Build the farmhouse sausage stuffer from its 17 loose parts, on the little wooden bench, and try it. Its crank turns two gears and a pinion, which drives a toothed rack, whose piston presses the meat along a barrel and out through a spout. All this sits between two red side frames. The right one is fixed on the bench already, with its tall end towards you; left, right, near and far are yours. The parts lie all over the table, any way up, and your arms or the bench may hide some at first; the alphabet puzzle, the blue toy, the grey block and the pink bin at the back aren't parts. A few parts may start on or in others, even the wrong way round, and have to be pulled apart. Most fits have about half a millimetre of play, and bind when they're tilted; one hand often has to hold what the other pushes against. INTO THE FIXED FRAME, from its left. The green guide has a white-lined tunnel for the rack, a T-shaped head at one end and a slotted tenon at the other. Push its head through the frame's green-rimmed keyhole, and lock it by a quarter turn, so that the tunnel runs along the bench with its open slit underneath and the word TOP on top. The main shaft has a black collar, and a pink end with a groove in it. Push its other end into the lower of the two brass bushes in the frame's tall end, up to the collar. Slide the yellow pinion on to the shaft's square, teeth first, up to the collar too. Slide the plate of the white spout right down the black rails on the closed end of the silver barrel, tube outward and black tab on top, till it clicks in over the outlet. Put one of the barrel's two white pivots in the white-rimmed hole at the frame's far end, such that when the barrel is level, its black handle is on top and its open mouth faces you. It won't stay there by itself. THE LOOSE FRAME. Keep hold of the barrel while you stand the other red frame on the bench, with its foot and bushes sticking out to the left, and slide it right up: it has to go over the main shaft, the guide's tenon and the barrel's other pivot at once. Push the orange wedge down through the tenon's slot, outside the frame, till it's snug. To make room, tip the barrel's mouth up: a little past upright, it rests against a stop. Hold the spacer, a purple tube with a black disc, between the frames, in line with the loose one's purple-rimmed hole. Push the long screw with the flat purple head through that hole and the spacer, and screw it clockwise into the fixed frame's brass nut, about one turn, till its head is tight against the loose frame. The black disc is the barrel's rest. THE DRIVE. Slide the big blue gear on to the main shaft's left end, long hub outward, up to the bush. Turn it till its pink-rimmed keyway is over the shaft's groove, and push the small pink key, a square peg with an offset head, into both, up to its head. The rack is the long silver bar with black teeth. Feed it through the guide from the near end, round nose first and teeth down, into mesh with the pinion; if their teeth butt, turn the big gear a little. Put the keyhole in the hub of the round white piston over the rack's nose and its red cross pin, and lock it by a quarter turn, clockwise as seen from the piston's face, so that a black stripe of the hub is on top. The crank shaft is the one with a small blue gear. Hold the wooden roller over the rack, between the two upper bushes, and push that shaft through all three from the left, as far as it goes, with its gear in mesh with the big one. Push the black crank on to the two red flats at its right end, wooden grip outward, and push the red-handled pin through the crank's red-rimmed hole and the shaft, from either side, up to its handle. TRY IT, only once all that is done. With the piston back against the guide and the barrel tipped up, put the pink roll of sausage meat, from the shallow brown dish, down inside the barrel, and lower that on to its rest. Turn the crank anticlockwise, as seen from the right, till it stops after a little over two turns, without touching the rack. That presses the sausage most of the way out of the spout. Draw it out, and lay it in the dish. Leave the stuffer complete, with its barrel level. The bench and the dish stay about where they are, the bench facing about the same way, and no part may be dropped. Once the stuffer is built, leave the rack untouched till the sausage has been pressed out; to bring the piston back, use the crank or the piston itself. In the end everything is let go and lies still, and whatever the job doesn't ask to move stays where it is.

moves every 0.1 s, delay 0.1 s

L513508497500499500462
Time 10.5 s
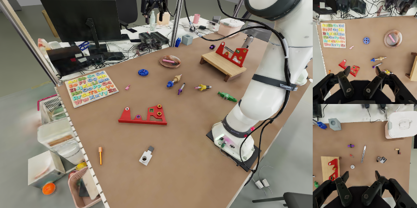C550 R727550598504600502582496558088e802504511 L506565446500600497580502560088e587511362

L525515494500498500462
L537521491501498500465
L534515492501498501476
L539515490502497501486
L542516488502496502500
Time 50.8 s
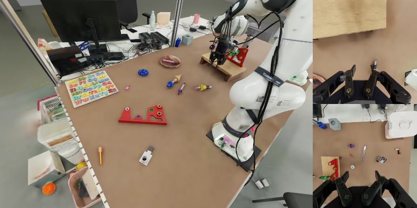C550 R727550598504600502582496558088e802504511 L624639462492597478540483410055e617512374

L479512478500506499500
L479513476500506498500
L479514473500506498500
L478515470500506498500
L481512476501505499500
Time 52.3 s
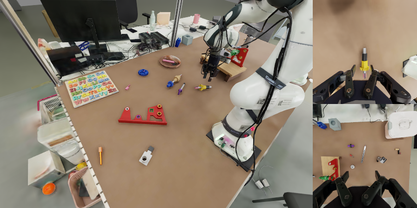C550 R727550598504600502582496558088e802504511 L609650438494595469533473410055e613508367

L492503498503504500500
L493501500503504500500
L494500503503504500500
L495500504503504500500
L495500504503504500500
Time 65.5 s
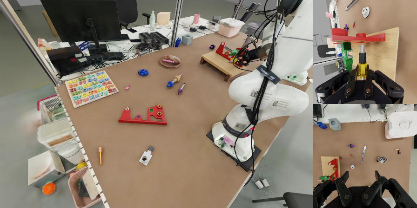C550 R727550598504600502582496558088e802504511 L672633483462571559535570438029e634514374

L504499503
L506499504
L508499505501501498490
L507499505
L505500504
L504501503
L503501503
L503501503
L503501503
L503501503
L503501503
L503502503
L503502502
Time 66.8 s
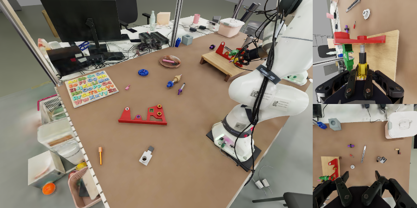C550 R727550598504600502582496558088e802504511 L673632484463571560535570438029e634515374

L503502501
L502501501
L502501501
hold
hold
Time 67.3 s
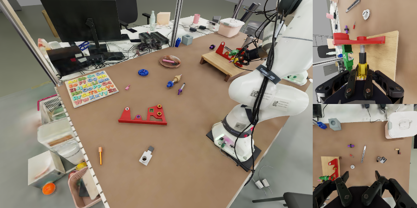C550 R727550598504600502582496558088e802504511 L673632484463571560535570438029e634515374

hold
hold
hold
hold
hold
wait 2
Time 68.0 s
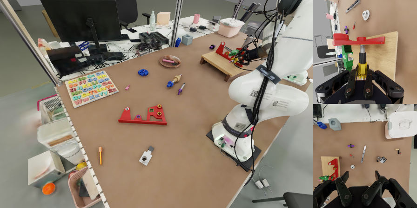C550 R727550598504600502582496558088e802504511 L674632484464572560536570438029e634515374

hold
L501499501
L503499501
L504499502
L505499503
L505500503
L506500503
L506500502
L507500502
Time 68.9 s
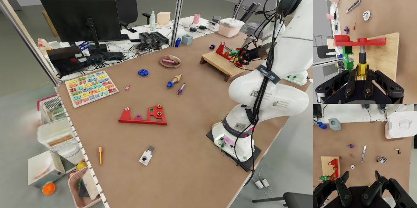C550 R727550598504600502582496558088e802504511 L674632485464572560536570438029e634515375

L506499501
L506499501
L504499500
L504499500
L503499500
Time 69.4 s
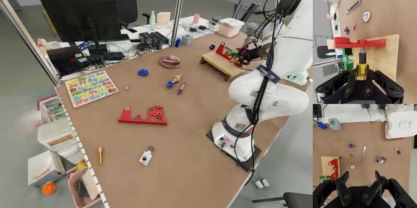C550 R727550598504600502582496558088e802504511 L675633486465572560536570438029e634516375

L503499499
L503499499
L503499499
L503499499
L503499499
L503499499
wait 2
L498499500
L498499499
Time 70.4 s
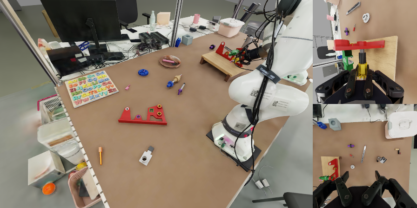C550 R727550598504600502582496558088e802504511 L676633486465572560536570438029e635516376

L498499499
L500499501
L502499502
L504499503
L505499504
L505499504
L505499503
L505500503
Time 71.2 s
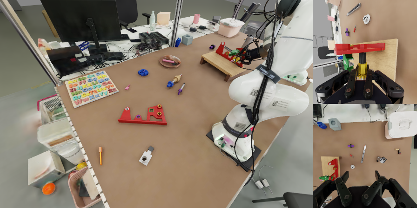C550 R727550598504600502582496558088e802504511 L678632487465571561536570439029e636517377

L504500502
L503500501
hold
L501499499
L500499499
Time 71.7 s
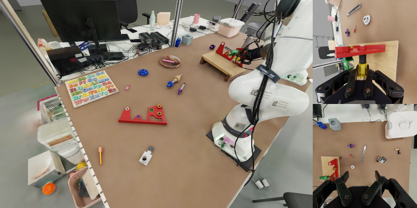C550 R727550598504600502582496558088e802504511 L679632488464571561536571439029e637518377

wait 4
L499499498
L497500497500500500490
L496500496
L494500496
L493501495
L491501494501500499490
L490501493
L488502492
L487501491
L486501491502499498490
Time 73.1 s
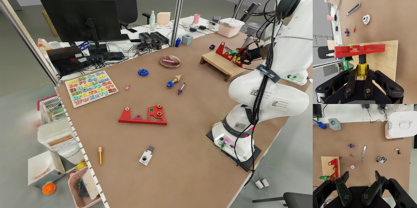C550 R727550598504600502582496558088e802504511 L679633488464571560536570439029e637518377

L487501491
L487501491
L488500492
L488500492
L489500492
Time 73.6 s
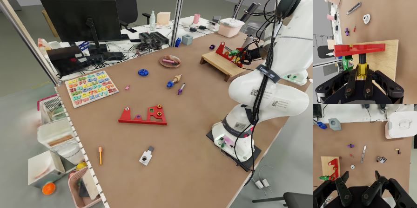C550 R727550598504600502582496558088e802504511 L678633487464571560537570439029e636517377

L489500492
L489500492
L489500493
L489500493
L490500493
L492500495
L493500496
L494500496
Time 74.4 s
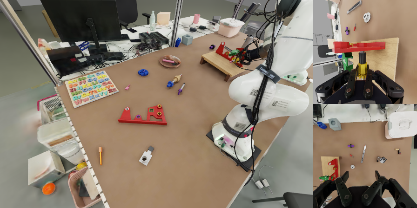C550 R727550598504600502582496558088e802504511 L677633487463571560537570440029e636517376

L494500496
L494500496
L495500496
L496499497
L498499499
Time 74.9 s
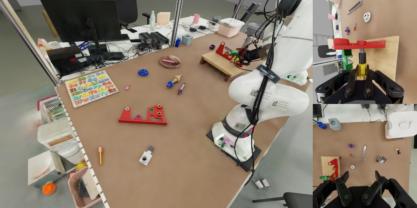C550 R727550598504600502582496558088e802504511 L676633486464571561538571440029e635516376

hold
L502499501
L503499502
L503499502
L503499502
L503499502
L503499502
L503499502
L503499502
R500485498500495497460 L500499500
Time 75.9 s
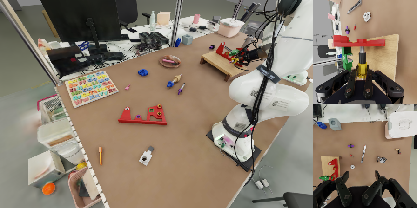C550 R727550598504600502582496558088e802504511 L675633485465571561538571440029e635516375

R500470496499489495460 L497499498
R499461495499486493460 L494499497
R497457493499482491470 L489499492499500500490
R495458491499479489480 L484499489497500499490
R493463487499476487489 L486497487491501495490
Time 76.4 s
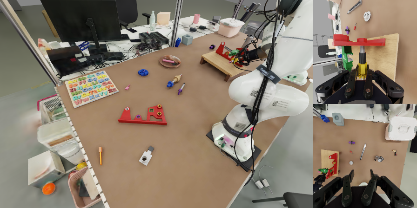C550 R728539594509600502572492568053e798506513 L674633485465571561538570440029e634515374

R491468485498475486500 L490495486484501491490
R490474482498475486500 L493493486479501489490
R490479481498475487500 L497491488477502488490
R490484480498475487500 L501492487476503488490
R491486477498475487500 L504494487476503487490
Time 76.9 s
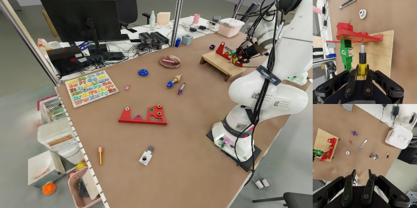C550 R726528585526597505545483588046e787512519 L670631481474585546546553428029e629512372

R492489475498475487500 L507495489476504487490
R492491473498476488500 L509495491476504486490
R493493471498476488500 L509495491476504487490
R495495469498476487500 L509495490475504487490
R496496468498475486500 L511496490474504487490
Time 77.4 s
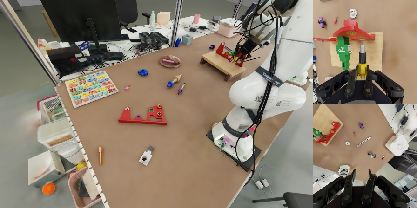C550 R723525574538592512513481597046e779515516 L670628478490597522551523417029e624511371

R498497468498475485500 L514497490473504486490
R500497467498475485500 L515501494479504489490
R502496466499475485500 L516503498486504491490
R504495466499475484500 L516505498490503494490
R505494466500475484500 L515504496492503495490
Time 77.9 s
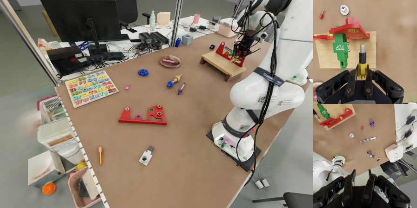C550 R718525561546586522480486597046e778514509 L670626476500600502551502414029e622513375

R505494466500475484500 L514503496493503496490
R505495467500475484500 L512502496494503496490
R505495467500475484500 L511501496494502496490
R505495468501475484500 L511501496494502496490
R504494468501476483500 L511501496494502496490
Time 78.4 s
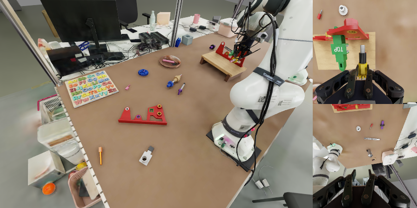C550 R716524547551579536448495585046e780511502 L670627476501600501551500414029e622513376

R504494468502476483500 L511501497494502496490
R503495468502476483500 L510501497494502496490
R503495469502476483500 L509502498495502497490
R503495469503477482500 L507502498495502498490
R503494469504477482500 L507502498496502498490
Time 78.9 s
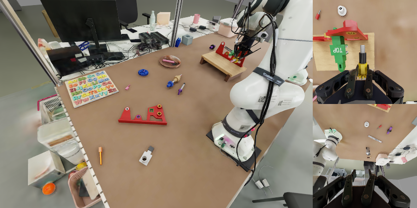C550 R714524533551569551425507566046e782509496 L671627475502600499550498414029e622514377

R502494469504477482500 L507502498496502498490
R501494469504477481500 L507502498496502498490
R501494469505478481500 L506502498496502498490
R501494469505478481500 L506502498496502498490
R502495480505485487500 L506501498496502498490
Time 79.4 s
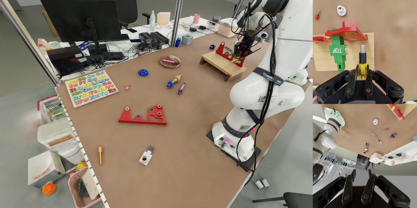C550 R712523519548557567412524542046e784509490 L672627475502600499550498414029e622514377

R502494482505486487500 L506501498496502498490
R502494485504487488500 L506501498496501498490
R502493485504487488500 L506502498496501498490
R503494489504491491500 L506502498496501498490
R503494491504492492500 L506502498496501498490
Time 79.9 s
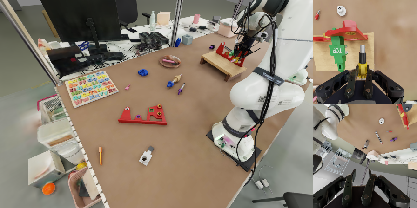C550 R710524511543549576411536527046e785509487 L672627475502600499550498413029e622514377

R503494492504493493500 L506502498496501498490
R502493493504493493500 L506501498496501498490
R502493492504493493500 L506501499497501498490
R502494492504493494500 L504501500
R502494492504493494500 L503501499
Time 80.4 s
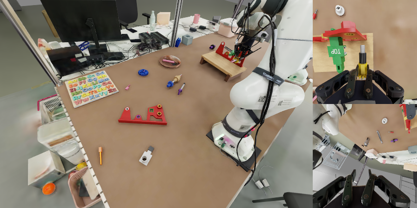C550 R709523507539544581412542520046e785509486 L673627475503600497550496413029e622514378

R502494493504494494500 L502501499
R503494496503496496500 L502500499
R503494499503497497500 L502500499
R504494501503498498500 L502500499
R504494502502499498500 L502500499
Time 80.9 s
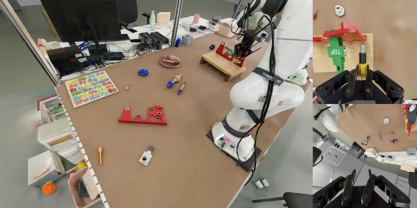C550 R709524504537541583413546516046e785508485 L673627475503600497550495413029e622515378

R504493502 L502500499
R504493502
R504493502
R504493501
R504493501
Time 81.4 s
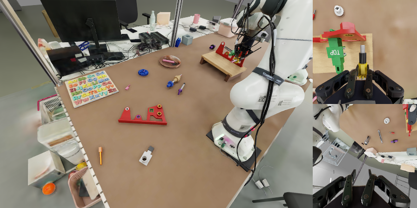C550 R709523504537541583413546516046e785508485 L673627475504600496549494413029e622515378

R503494501
R503495501
R503496501
R503496501
R503496501
R503496501
R503496501
R502496500
R502497500
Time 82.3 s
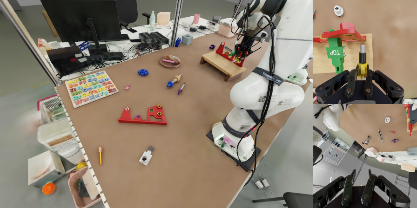C550 R710522505537540584413547516046e786508485 L673627475504600495549494413029e622515379

hold
hold
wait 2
R498500489503494495500
R495500478504488489500
R494501469506483485500
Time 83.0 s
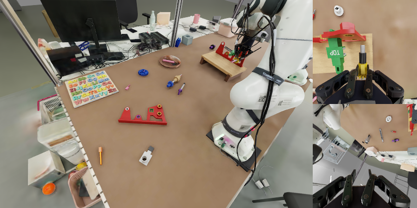C550 R710522504536538585414549514046e786508485 L673627475504600495549494413029e622515379

R493502464506481483500
R492502464507481482500
R492502465507481482500
R491503466506481482500
R489503466506481482500
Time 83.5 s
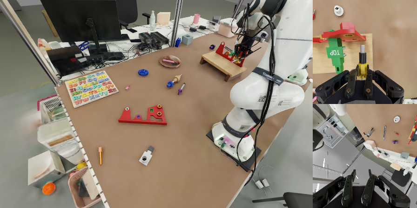C550 R708521490520524595425567499046e788508481 L673627475504600495549494413029e622515379

R487504466506480482500
R486505466505480482500
R485507466505479482500
R485508466505479482500
R486510467506479482500
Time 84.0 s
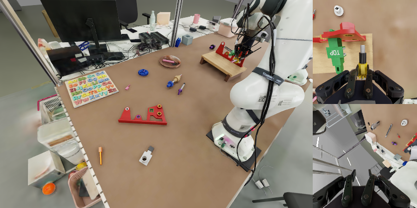C550 R705522476501513599445583490046e790507478 L673627475504600495549494413029e622515379

R487512467506479482500
R488517468506479483500
R488521468506479483500
R489529471506480484500
R490535473506481484500
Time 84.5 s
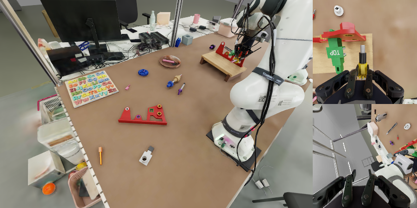C550 R702529463479508597469594486046e794506477 L673627475504600495549494413029e622515379

R491532479504484487500
R493537485503488490500
R494540489502490492500
R495546490501491492500
R496538492500493494500
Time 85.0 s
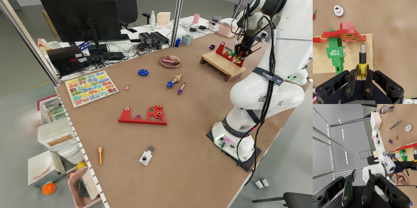C550 R700541456464505593486598489046e796506477 L673627475504600495549494413029e622515379

R497541494499495496500
R498546495498496497500
R497553495497496498500
R497546495496497499500
R498548495496498499500
